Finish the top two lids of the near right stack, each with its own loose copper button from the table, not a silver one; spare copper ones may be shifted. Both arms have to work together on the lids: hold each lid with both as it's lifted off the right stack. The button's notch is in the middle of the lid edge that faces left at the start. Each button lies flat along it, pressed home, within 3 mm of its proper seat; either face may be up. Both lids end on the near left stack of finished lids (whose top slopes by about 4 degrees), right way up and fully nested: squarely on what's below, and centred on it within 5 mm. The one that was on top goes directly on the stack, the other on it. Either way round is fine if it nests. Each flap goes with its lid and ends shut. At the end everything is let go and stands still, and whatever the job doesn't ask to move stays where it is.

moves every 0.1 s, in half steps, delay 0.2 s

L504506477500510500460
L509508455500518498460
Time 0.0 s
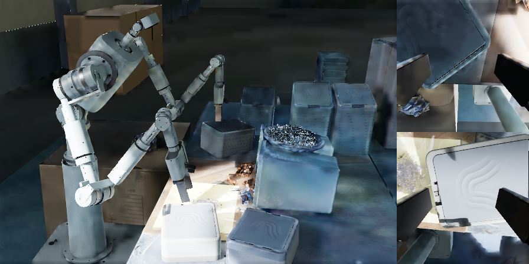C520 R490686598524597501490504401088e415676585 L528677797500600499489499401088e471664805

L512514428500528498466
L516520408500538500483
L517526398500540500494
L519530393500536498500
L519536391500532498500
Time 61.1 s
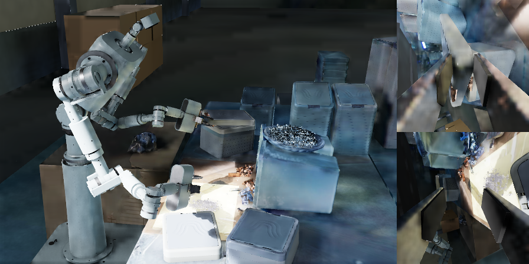C520 R499683613543534583483594471048e421677619 L517671767574538555469592478028e392674769

Re482506484 L554486555500466504490
L538492536500476504490e599494505
L522494518500488500490e557498510
L511494505
hold
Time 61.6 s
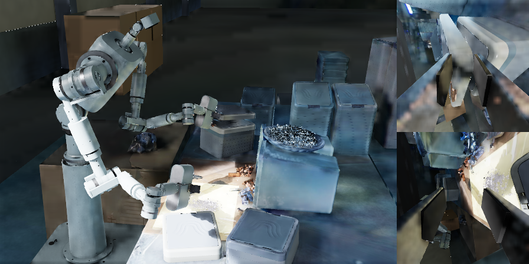C520 R499683613543534583483594471048e419678618 L529670782552541575472591470028e425677768

hold
hold
hold
hold
L501524508
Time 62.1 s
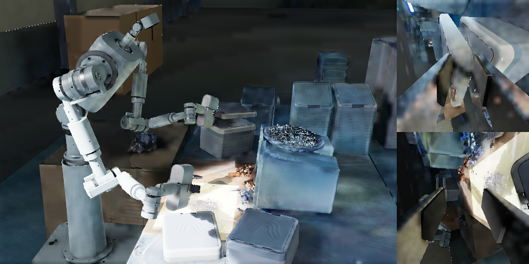C520 R499683613543534583483594471048e419678617 L530669782551540576473591470028e428677770

L504550518
L502556520498498498490e517518565
L502552520e528518573
L507528511500502500490
L500508504498500500490
L497504492e529502527
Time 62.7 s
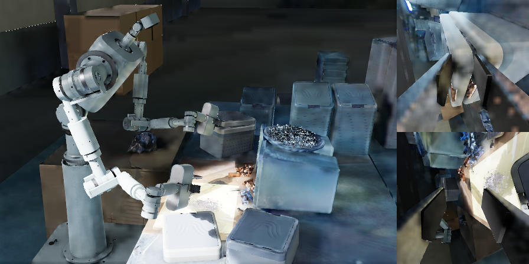C520 R499683613543534583483594471048e419678617 L531681786551541576474591468028e429680780

L496504482e540500532
L500502482504502498490
L494506483
L495514492504500500490e520500522
L500518500506500497490e528500533
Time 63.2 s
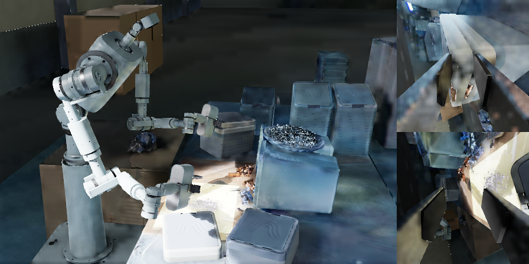C520 R499683613543534583483594471048e419678617 L530682783551541576475591468028e434680784

L504508502
hold
hold
hold
L500500498500500500517
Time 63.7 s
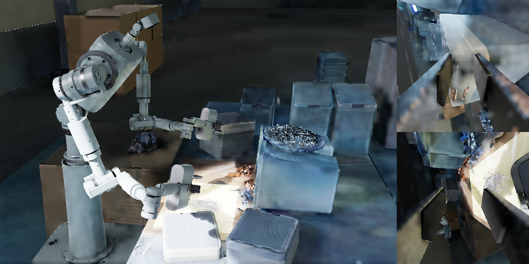C520 R499683613543534583483594471048e419678617 L530685783552537577476593471028e437680788

L500500496500500502517
L492492485500500500508
L485484475e522494500
L490468483500502502500e535492506
L499448492
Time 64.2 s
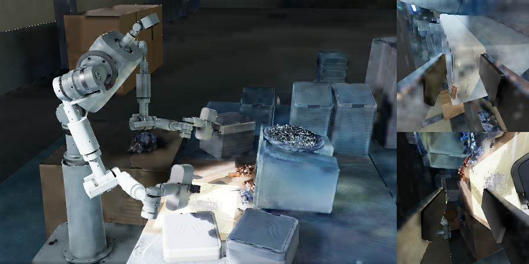C520 R499683613543534583483594471048e419678617 L528684781552538577475592471044e438680787

L502450498
L504456502498500502500
L504476502
L502494500e513498507
Le509498509
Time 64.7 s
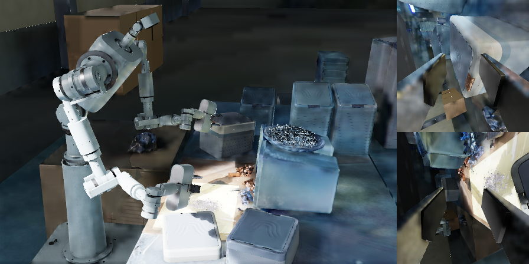C520 R499683613543534583483594471048e419678617 L528673780552539576474592471044e444678787

hold
hold
hold
hold
hold
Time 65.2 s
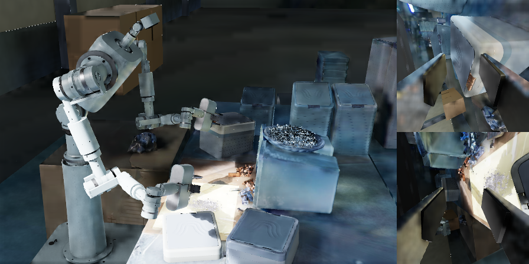C520 R499683613543534583483594471048e419678617 L527673780551540576473592471044e446677787

hold
hold
hold
hold
hold
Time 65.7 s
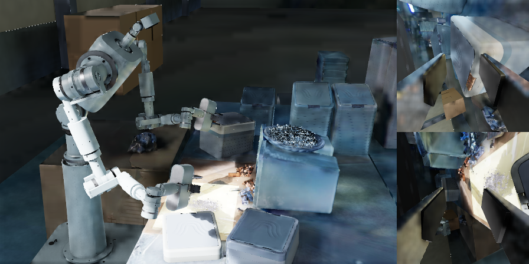C520 R499683613543534583483594471048e419678617 L527673779551540576473592471044e446677787

hold
hold
hold
hold
hold
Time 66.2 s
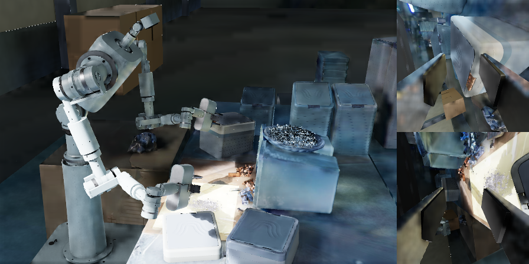C520 R499683613543534583483594471048e419678617 L527673779551540576473592470044e446677787

done
